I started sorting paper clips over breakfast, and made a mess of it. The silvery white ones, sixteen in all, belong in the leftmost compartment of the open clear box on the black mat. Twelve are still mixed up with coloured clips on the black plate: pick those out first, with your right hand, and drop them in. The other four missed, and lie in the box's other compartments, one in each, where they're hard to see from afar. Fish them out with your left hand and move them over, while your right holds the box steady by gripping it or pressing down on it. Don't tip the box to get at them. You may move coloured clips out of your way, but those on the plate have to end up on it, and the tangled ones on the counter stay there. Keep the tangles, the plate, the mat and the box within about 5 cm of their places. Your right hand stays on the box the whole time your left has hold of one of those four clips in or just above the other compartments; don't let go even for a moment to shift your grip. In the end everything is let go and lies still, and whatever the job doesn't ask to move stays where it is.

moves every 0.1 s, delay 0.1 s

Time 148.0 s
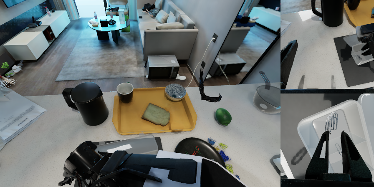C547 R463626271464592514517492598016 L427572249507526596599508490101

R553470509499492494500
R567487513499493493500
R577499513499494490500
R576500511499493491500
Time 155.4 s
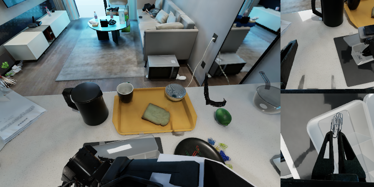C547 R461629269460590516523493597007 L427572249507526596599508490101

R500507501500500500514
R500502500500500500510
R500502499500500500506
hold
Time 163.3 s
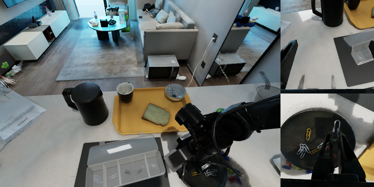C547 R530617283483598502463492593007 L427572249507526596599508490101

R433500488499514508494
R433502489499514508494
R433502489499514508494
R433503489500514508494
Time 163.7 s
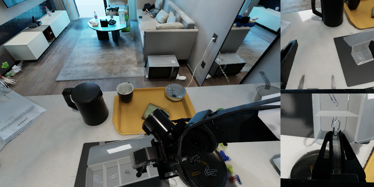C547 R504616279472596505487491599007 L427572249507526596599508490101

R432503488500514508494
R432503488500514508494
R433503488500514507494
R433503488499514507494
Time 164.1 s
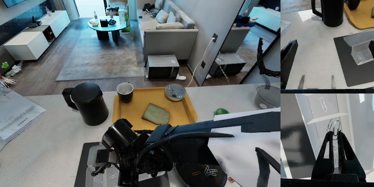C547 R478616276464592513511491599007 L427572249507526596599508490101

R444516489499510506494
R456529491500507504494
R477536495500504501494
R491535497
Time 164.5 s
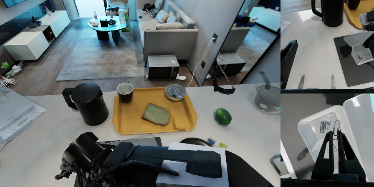C547 R459623273459590516522493597007 L427572249507526596599508490101

R499525498
R500516501
R501509501500501499514
R501505501500501499510
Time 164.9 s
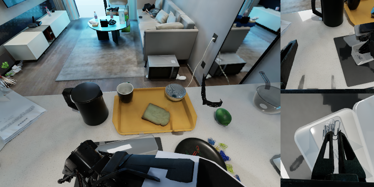C547 R459629273459590516523493597009 L427572249507526596599508490101

R501505500500500500506
R501503500
R502503501
R501503501
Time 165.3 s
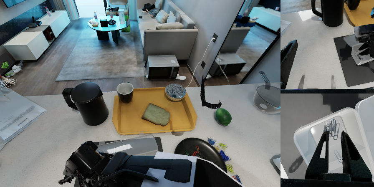C547 R459630272459590516522492597016 L427572249507526596599508490101

R501502501
hold
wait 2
R501489500499499498500
R502478499499498496500
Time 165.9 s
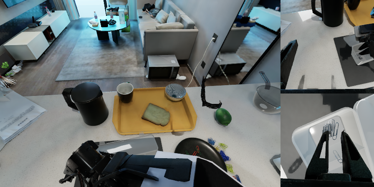C547 R460630273461591515522493597016 L427572249507526596599508490101

R516467501499497495500
R531461501499495494500
R552472503498495493500
R565487505498496493500
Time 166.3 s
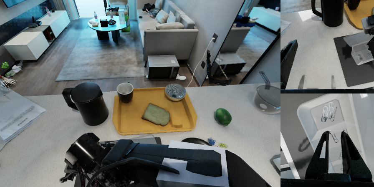C547 R470618273467594512515493599016 L427572249507526596599508490101

R576499505498496491500
R576500503497496491500
R574499502497496492500
R573497505498496492500
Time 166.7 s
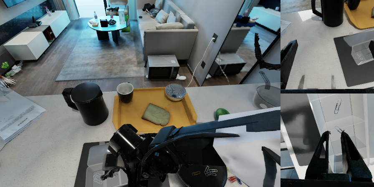C547 R500619274478597506506495600016 L427572249507526596599508490101

R573498504498496492500
R573499504498497492500
R572503504497497492500
R571507504497497493500
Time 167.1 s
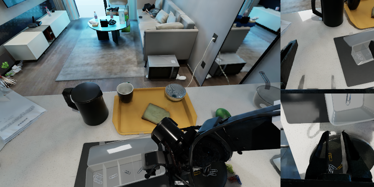C547 R528619275489599502498498600016 L427572249507526596599508490101

R567515504498497492500
R564520504498498492500
R561524504498497492500
R562527505497497491500
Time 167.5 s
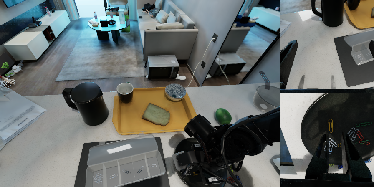C547 R553626277499600500490500599016 L427572249507526596599508490101

R554524503497498492500
R545521502498499494500
R531514501499499496500
R521510500499500497500
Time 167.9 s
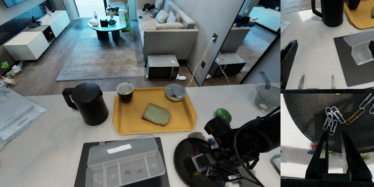C547 R571633279507600498486503599016 L427572249507526596599508490101

R510505499
R503502499
hold
hold
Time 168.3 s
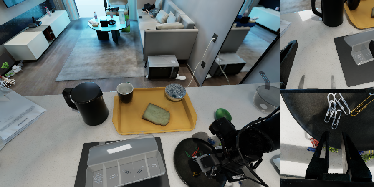C547 R573634279508600497486504599016 L427572249507526596599508490101

R501507500
R500512500499498499500
R501514498
R500513499
R500509500
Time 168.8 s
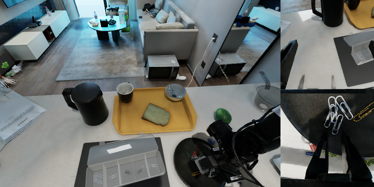C547 R573639279509600497485505599016 L427572249507526596599508490101

R500507499
R501506498499500500484
R501505497499500500484
R501504497499500500495
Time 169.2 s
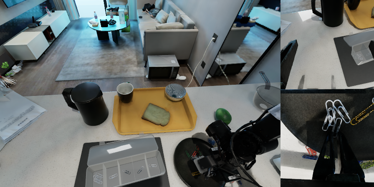C547 R573639280508600498485503599000 L427572249507526596599508490101

R501504496
R502504495
R502504495
R502500495
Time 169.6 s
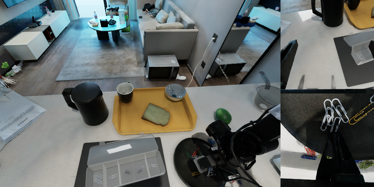C547 R573639280508600499484503599000 L427572249507526596599508490101

R503497495
R508494497
R514492497
R510494500
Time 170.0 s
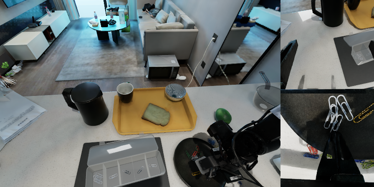C547 R575639279508600496484505599000 L427572249507526596599508490101

R506483501
R503472501
R501477504
R499489506
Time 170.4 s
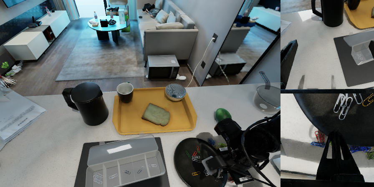C547 R577632278509600496485505599000 L427572249507526596599508490101

R499497503
R499498502
R499498502
hold
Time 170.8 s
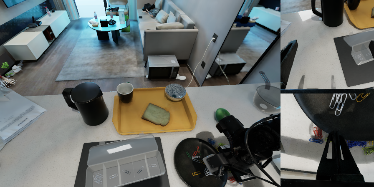C547 R577631279509600496485505599000 L427572249507526596599508490101

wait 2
R496501502501506500516
R492502504501512501516
R485504507502520502512
R480506508503526502500
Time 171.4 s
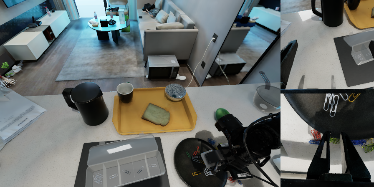C547 R575631281507600498503502600016 L427572249507526596599508490101

R478508507503526502500
R478508507502526503500
R481507507502522502500
R484505507502518502500
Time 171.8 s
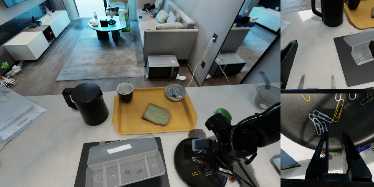C547 R567634283504600499541500591016 L427572249507526596599508490101

R488504505501513501500
R492503503501508501500
R495502501501504501500
R498501499
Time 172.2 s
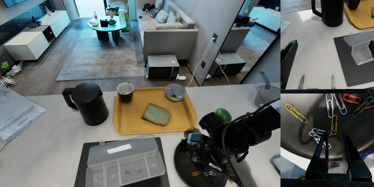C547 R564635285502600501553498585016 L427572249507526596599508490101

hold
hold
hold
hold
R499507499
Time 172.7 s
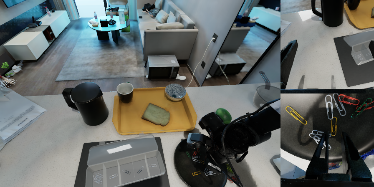C547 R564635285502600501553498585016 L427572249507526596599508490101

R499513499
R500515498
R501513497
R501510499
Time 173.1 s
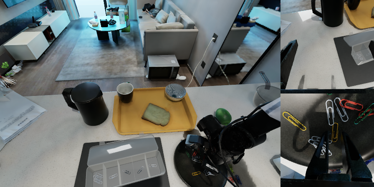C547 R563639285502600501553498585016 L427572249507526596599508490101

R501508499
R501505499499500499484
R501503499499500499484
R501503499499500499494
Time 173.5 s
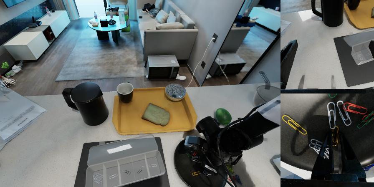C547 R563640285502600501553499585008 L427572249507526596599508490101

R502504499499500499494
R502504499499500499494
R501498499
R501493499
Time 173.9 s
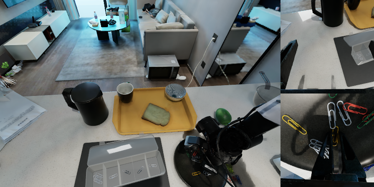C547 R563640285502600500553499585008 L427572249507526596599508490101

R501481499
R500469501
R498475505503501501494
R497487505503501502494
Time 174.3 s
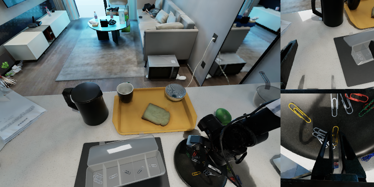C547 R564633285503600500553499585008 L427572249507526596599508490101

R499496501
R500497501
R500497501
R499497501
hold
R507502504501499499494
R515506508
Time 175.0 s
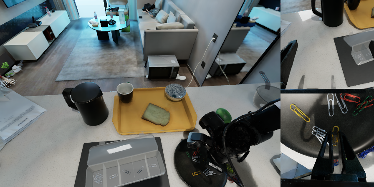C547 R564633285503600500553498585008 L427572249507526596599508490101

R514511507
R510514504
R504514500
R502512499
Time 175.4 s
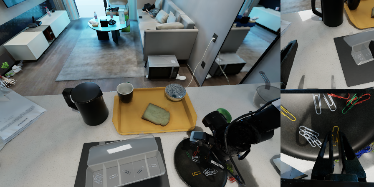C547 R568637287503600502553497585008 L427572249507526596599508490101

R502509499
R501507499
R501504499499500499514
R501502499500500499509
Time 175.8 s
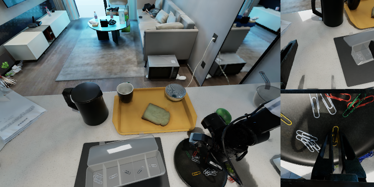C547 R568639287503600501553497585010 L427572249507526596599508490101

R501501499500500499505
hold
hold
hold
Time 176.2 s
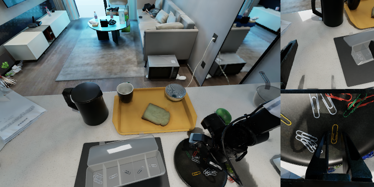C547 R568639287504600501553497585016 L427572249507526596599508490101

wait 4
R500496500
R500492500
R494486500500497501500
R487482500501495502500
R479489500501492503500
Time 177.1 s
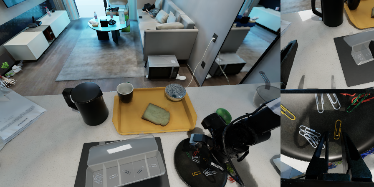C547 R567636286504600500551498586016 L427572249507526596599508490101

R475497498500489503500
R480501498500491502500
R485502497499494502500
R492501499500497501500
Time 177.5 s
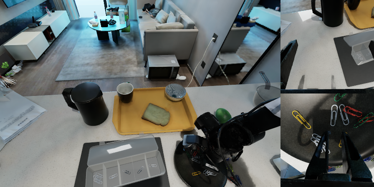C547 R560635286501600501541499591016 L427572249507526596599508490101

R496500500
hold
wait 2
R499504500
R500509501
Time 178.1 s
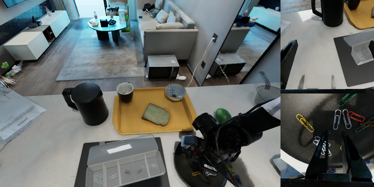C547 R559636286501600501540499592016 L427572249507526596599508490101

R500512500
R501513499
R501510499
R501508499
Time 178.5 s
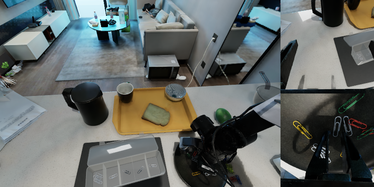C547 R558640286501600501540499592016 L427572249507526596599508490101

R501504500499500500484
R501502500499500500484
R502502500500500500494
R502502500500500500494
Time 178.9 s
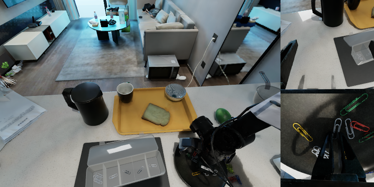C547 R558640285500600500539499592007 L427572249507526596599508490101

R502502501500501500494
R502497500
R501492500
R501479500
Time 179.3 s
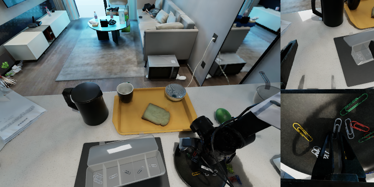C547 R558640285500600500539500592007 L427572249507526596599508490101

R500468501
R499475505
R498488504
R499497500
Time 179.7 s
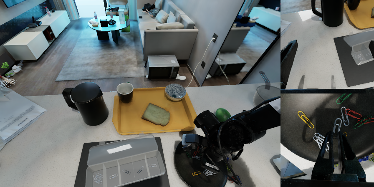C547 R559632286500600501540499592007 L427572249507526596599508490101

R499498499
R499498499
R499498499
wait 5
R490494500501499501494
R480487499502498503494
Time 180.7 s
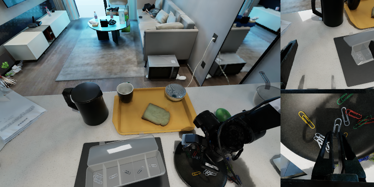C547 R558632285501600500540500592007 L427572249507526596599508490101

R463477498503497506494
R451470499504496508494
R443470498505495508494
R441473496505495508494
